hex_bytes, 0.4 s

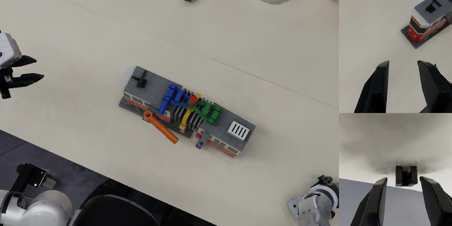R 404 931 50, 60 74 29, -45 2 89, 36. L -266 690 267, 64 68 35, 47 0 -88, 32. Camera 946, 0 97 25, 100 0 0

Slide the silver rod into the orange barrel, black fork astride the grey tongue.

8008008008057FE808FFF8008008008008008009A8
